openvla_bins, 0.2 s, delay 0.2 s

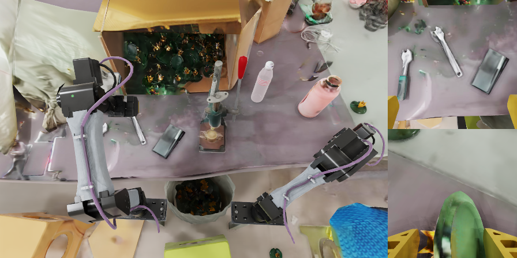R 689 48 986, 67 -10 74, 54 75 -39, 53. L -247 -71 726, 1 -2 100, 100 1 -1, 93. Camera 929, 0 -46 -89

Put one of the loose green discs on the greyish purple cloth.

128 128 128 128 128 128 36 128 128 128 128 128 128 255
